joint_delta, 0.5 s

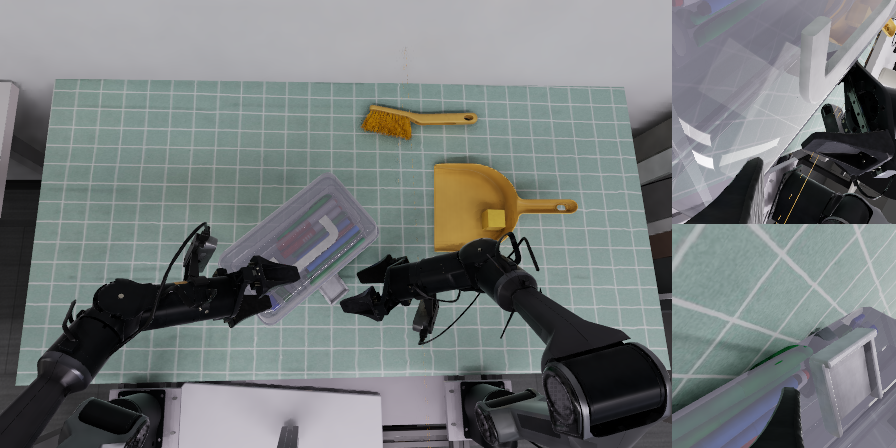R joints 13 98 -35 73 57 94, 196 -74 86, -11 79 -60, -61 42 67, 80. L joints -20 73 -31 -79 48 12, 196 59 178, 15 -85 -50, 34 -43 83, 98. Camera 147 12 868, 21 -6 -98, -1 -100 6

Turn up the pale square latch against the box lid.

R503515511505519516501 L500503500513496492501
